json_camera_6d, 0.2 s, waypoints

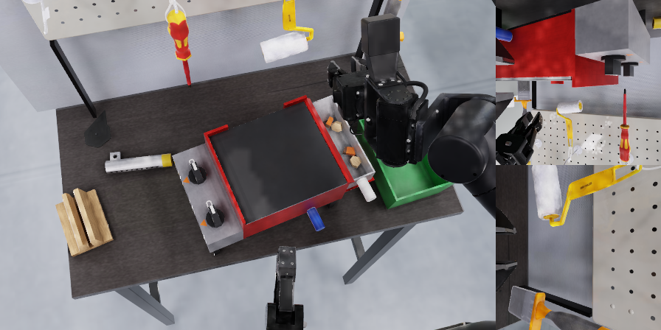R 159 -156 828, -15 -53 84, 98 -20 5, 31. L 61 152 820, 7 -92 39, 0 -39 -92, 28. Camera 953, 0 -39 -92
{"right": {"position": [0.159, -0.156, 0.828], "rotation": [-0.138, -0.826, -0.546, 0.979, -0.197, 0.051], "gripper": 0.031}, "left": {"position": [0.061, 0.152, 0.820], "rotation": [-0.998, -0.063, 0.030, -0.003, -0.388, -0.921], "gripper": 0.028}}

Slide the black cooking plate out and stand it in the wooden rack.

{"right": {"position": [0.133, -0.145, 0.840], "rotation": [-0.168, -0.852, -0.496, 0.969, -0.235, 0.075], "gripper": 0.030}, "left": {"position": [0.061, 0.152, 0.821], "rotation": [-0.998, -0.063, 0.030, -0.003, -0.390, -0.921], "gripper": 0.030}}
